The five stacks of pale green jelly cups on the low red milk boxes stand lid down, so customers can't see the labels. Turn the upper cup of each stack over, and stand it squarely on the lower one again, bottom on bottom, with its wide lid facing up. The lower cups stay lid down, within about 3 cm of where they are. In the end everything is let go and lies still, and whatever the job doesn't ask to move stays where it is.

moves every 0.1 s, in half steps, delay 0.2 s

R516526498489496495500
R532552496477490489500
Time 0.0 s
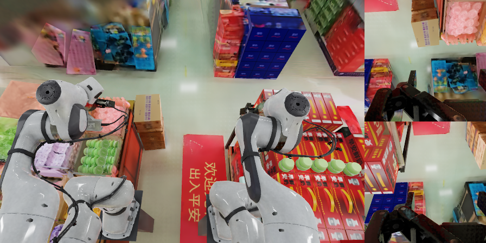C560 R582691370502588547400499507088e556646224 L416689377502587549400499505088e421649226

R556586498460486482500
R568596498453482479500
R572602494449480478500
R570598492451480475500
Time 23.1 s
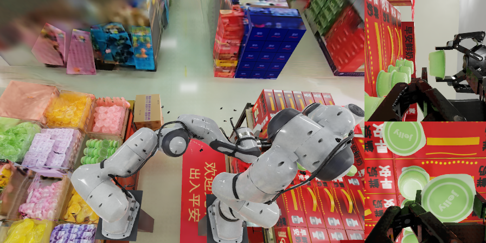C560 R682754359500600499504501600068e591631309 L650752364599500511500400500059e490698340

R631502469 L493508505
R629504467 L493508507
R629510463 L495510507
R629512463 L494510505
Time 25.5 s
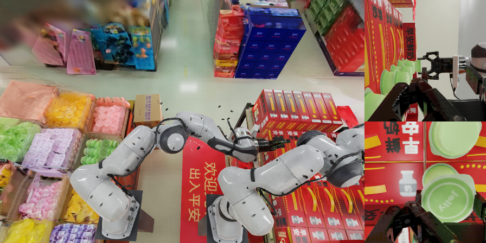C560 R745771339499600500503501600068e632673314 L648753364599500511500400501059e488696342

R506524501
R504512502
R502508502
R504504500502500498518
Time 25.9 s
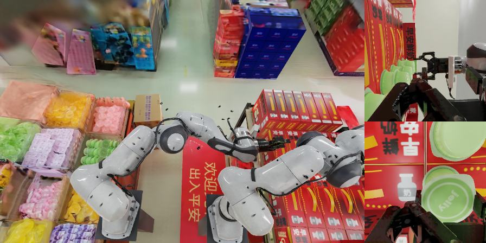C560 R745776339499600499503501600068e633675315 L648753364599500511500400501059e488696342

R502502502502500498518
R502502500500500498518
R500502500500500500510
R500482500
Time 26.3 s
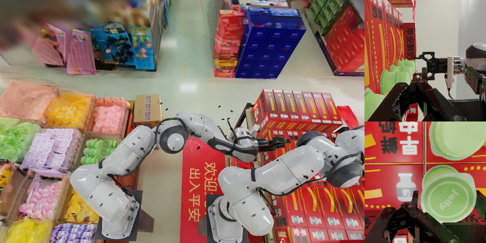C560 R745776339500600500503500600080e633674314 L648753364599500511500400501059e488696342

R498462500
R472424505498504500500
R447406508498508500500
R407430517498514500492
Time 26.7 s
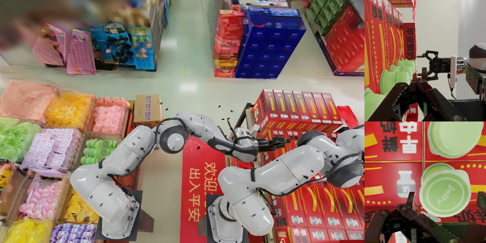C560 R744769339500600501504499600086e629668314 L648753364599500511500400501059e488696342

R387468517498520500492
R403510511498520498494
R432516508498516498500
R472508499500510498500
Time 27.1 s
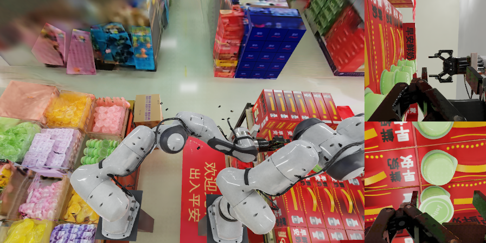C560 R727759343499600500515500599078e619653315 L648753364599500511500400501059e488696342

R494502497
R504498498
hold
hold
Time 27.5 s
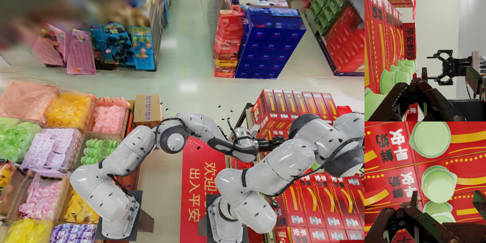C560 R721760344500600500521500598078e614648316 L648753364599500511500400501059e488696342

R510518497
R519536494
R522562496
R516570500
R506558503
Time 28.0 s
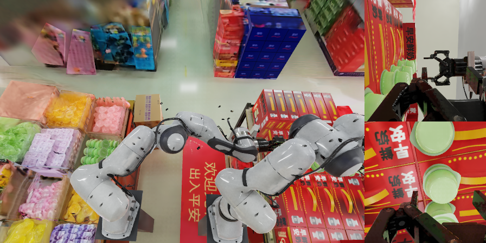C560 R723767342500600499521501598078e617651317 L648753364599500511500400501059e488696342

R504540504
R502522502
R502516502
R502510502502500500462
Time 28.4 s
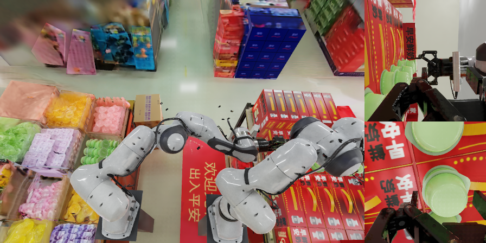C560 R724776342500600499521501598078e620656318 L648753364599500511500400501059e488696342

R502504502502500500462
R502500502500500500465
R500500502500498500475
R500484502500500500479
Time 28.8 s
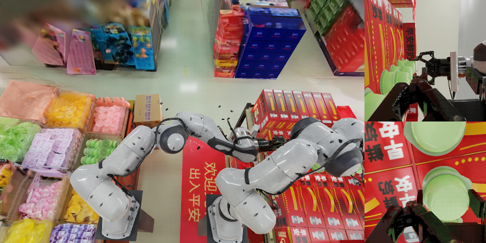C560 R724777343500600500521500598062e621656318 L648753364599500511500400501059e488696342

R500468502500500500479
R493434509500500500479
R487412514
R448414534500494500490
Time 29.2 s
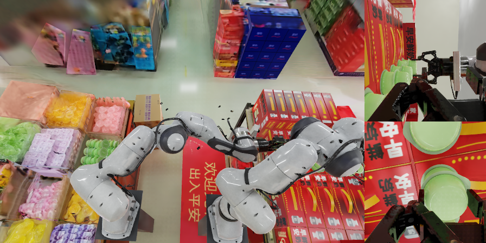C560 R724771344500600500520500598062e618653318 L648753364599500511500400501059e488696342

R413430548498490500490
R381464554498488500490
R379480548500490498490
R375494534500490498490
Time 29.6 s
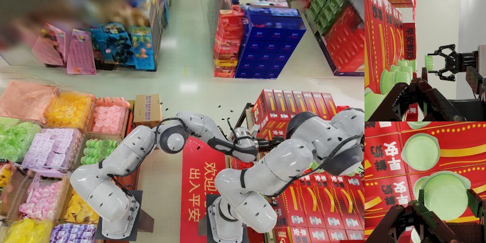C560 R709756354499600500514500599062e607642315 L648753364599500511500400501059e488696342

R373496531500492498490
R368496527500492498490
R370500523500492498490
R392500510500494498490
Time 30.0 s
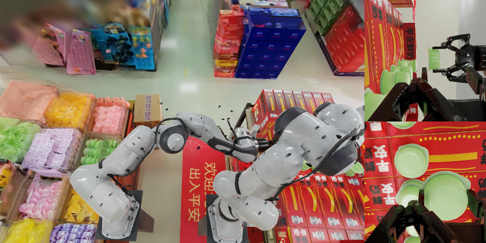C560 R682756361499600500507500600062e593632311 L648753364599500511500400501059e488696342

R416500508500496498490
R452498500
R462500500500498500490
R482498500
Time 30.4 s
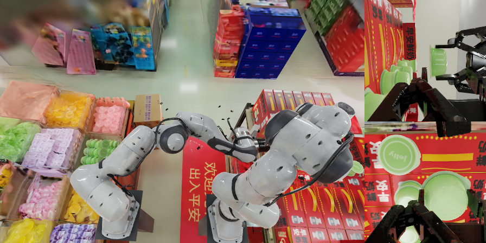C560 R664756363500600499504501600062e585626305 L648753364599500511500400501059e488696342

R494498499
hold
hold
hold
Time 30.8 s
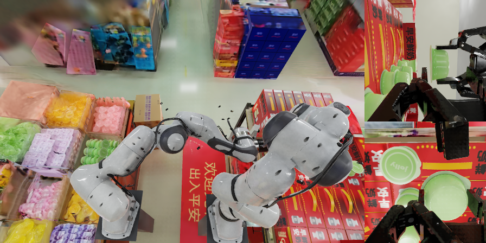C560 R662756363500600500503500600062e583625303 L648753364599500511500400501059e490697341

R492494501 L518500498
R480490500 L534500498
R474492501 L544502497
R474496501 L542504499
R484500500 L529502505
R488500501 L521502504
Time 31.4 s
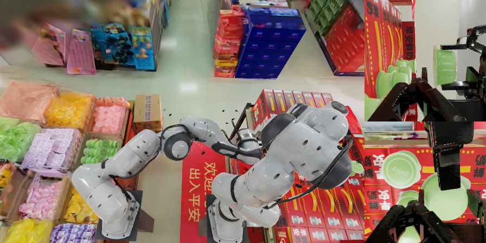C560 R658754363500600500503500600062e581624301 L655752363599500511500400501059e494701335

R492500501 L510502501500500500460
R494500501 L506502503500500500460
R496500500 L502502504500500500460
L500502502500498500469
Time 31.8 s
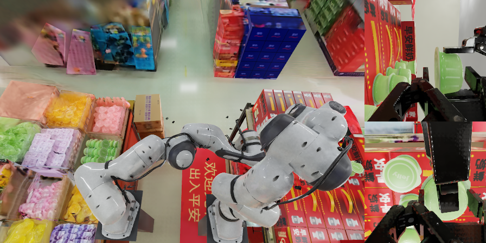C560 R656754363500600499503501600062e580624300 L658752363599500511500400501046e498705329

R498500500500500500527 L500502498500500500479
R498500500500500500527 L500502500500500500482
R498492500500500500527 L500502500500500500482
R498484500500500500518 L500500500500500500482
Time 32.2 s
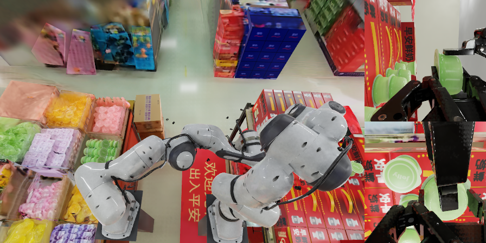C560 R656754363500600500503500600070e580624299 L658753364599501511501400500033e498705329

R498470500500500500509 L500498500520500502490
R500464500 L500498500541500503490
R500472498 L500498500575500507490
R500482498 L500500500606500512490
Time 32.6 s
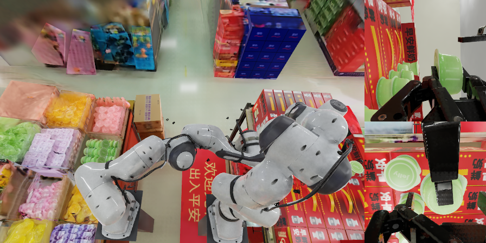C560 R656750364500600500503500600088e579623298 L658753364599501511502401490033e498705329

R502494498 L500498500614498513490e509476487
L500498500616498513490e508476485
L500498498616498513490
L498502500616500515490
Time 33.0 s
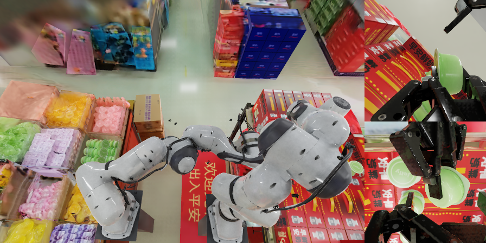C560 R656747364500600500503500600088e577623296 L658753364599501511509435425033e499703327

L496502504620500514490
L498498502618500513490
L500498498618500513490
L498500500618498513490
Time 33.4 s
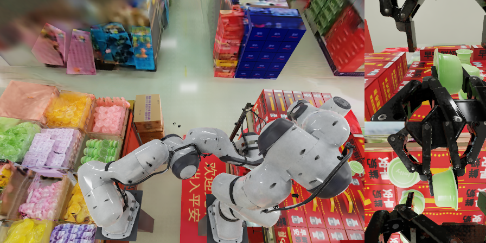C560 R656747363500600500503500600088e577623296 L658753364599501511510526404033e501699324

L498500502618498513490
L498500502620498512490
L498500502610500512490
L498498502600500511490e500496500
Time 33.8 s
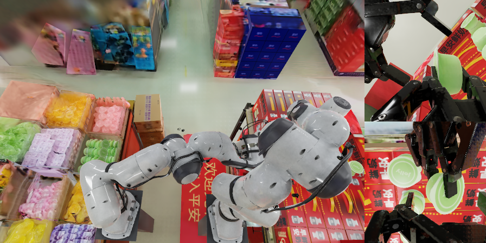C560 R656747363500600500503500600088e577623296 L658753363599500511506585448033e502697321

L498498502553498506490e497498508
L497498506512498503490
L498500504
hold
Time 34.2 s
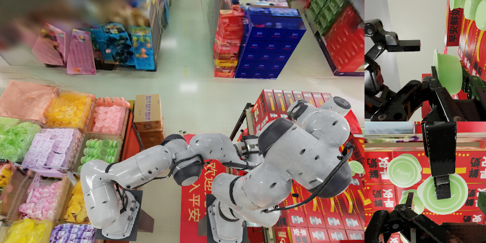C560 R656747363500600500503500600088e578623296 L658753364599500512500600500033e503697320

hold
hold
hold
hold
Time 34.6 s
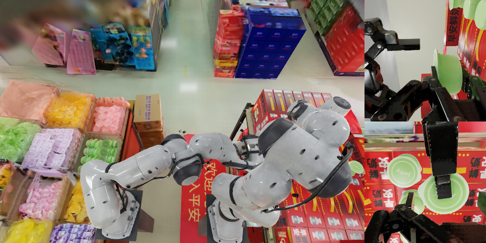C560 R656747363500600500503500600088e578623296 L658753364599501512499600500033e503697320

hold
R502514502500474500500
R504528504500448500500
R506536503502452500500
R502534504502464500500
